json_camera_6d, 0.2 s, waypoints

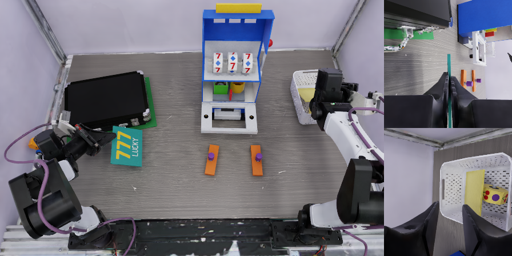R 443 -118 948, 69 -28 67, 5 94 34, 30. L -262 20 982, 54 -58 61, 44 -43 -79, 4. Camera 970, -2 -49 -87
{"right": {"position": [0.443, -0.118, 0.948], "rotation": [0.725, 0.199, -0.659, 0.054, 0.938, 0.342], "gripper": 0.030}, "left": {"position": [-0.262, 0.020, 0.982], "rotation": [-0.717, -0.696, -0.022, 0.440, -0.428, -0.790], "gripper": 0.004}}

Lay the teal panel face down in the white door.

{"right": {"position": [0.442, -0.118, 0.948], "rotation": [0.726, 0.198, -0.659, 0.054, 0.938, 0.342], "gripper": 0.030}, "left": {"position": [-0.267, 0.013, 0.982], "rotation": [-0.728, -0.686, -0.025, 0.439, -0.437, -0.785], "gripper": 0.000}}
